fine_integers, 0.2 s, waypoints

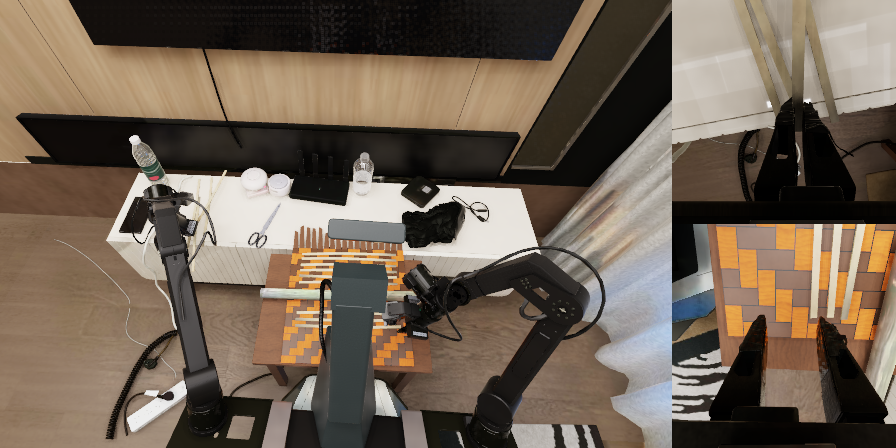R 177 -133 125, -2 38 -92, 100 4 0, 29. L 478 538 48, 36 -6 -93, -18 -98 -1, 7. Camera -147 26 1049, 56 3 -83, 6 -100 1
17650,-13292,12496,-19588,-20433,-3832,2899,47781,53829,4752,30485,-2815,5696,675

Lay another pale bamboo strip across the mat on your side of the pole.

17662,-13285,12491,-19587,-20433,-3830,2988,47750,53814,4745,30482,-2806,5674,0
